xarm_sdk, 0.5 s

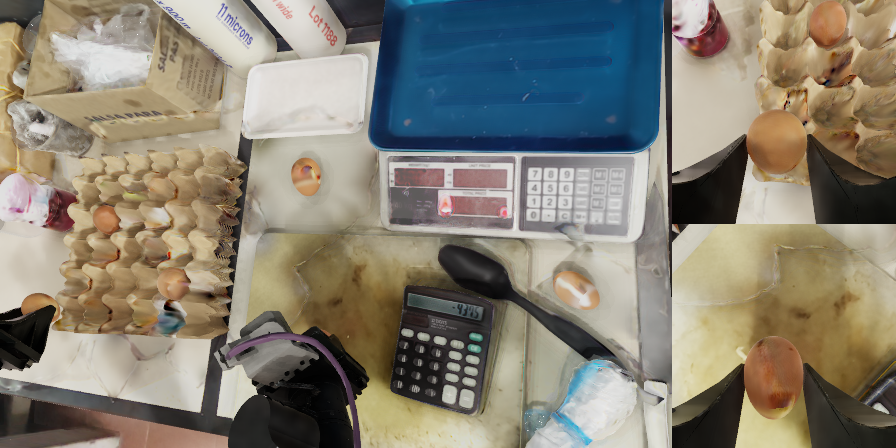R 268 80 100, 66 51 -56, 61 -80 -1, 40. L 287 519 146, 90 6 -44, 5 -100 -3, 42. Camera 290 -200 744, 19 38 -90, 8 -92 -37
right.set_servo_cartesian([268.4, 80.4, 100.0, -178.7, -56.2, 36.3])
right.set_gripper_position(395)
left.set_servo_cartesian([287.0, 519.4, 146.3, -176.5, -64.0, -0.3])
left.set_gripper_position(415)

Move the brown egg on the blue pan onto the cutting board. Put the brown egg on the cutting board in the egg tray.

right.set_servo_cartesian([268.7, 80.4, 87.0, -179.7, -55.1, 35.4])
right.set_gripper_position(277)
left.set_servo_cartesian([285.7, 517.1, 144.4, -179.0, -64.9, 1.3])
left.set_gripper_position(299)
